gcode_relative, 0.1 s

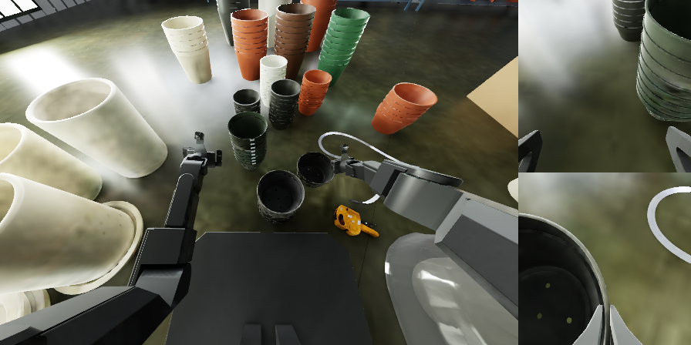R 667 -369 200, 69 17 -71, 24 -97 1, 6. L 615 259 362, 85 7 -52, 0 -99 -14, 99. Base. Camera 218 24 862, 50 1 -86, 1 -100 -1

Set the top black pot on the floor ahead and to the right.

T1 G91 G1 X-2.8 Y-1.5 Z-2.8 A0.9 B-0.2 C0.3 S0.0
T2 G91 G1 X0.3 Y-0.1 Z-1.9 A0.0 B-0.3 C0.0 S99.2
